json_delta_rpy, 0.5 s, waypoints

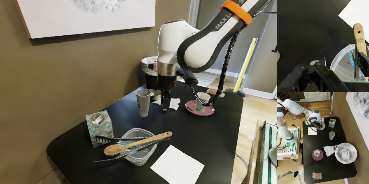R 462 147 216, 4 0 -100, -60 80 -2, 56. Camera 208 586 566, 60 -65 -47, -75 -67 -3

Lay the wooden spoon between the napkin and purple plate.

{"arm": {"position": {"x": -44.4, "y": 44.4, "z": 5.0}, "rotation": {"roll": -0.1, "pitch": 2.2, "yaw": 16.1}}}
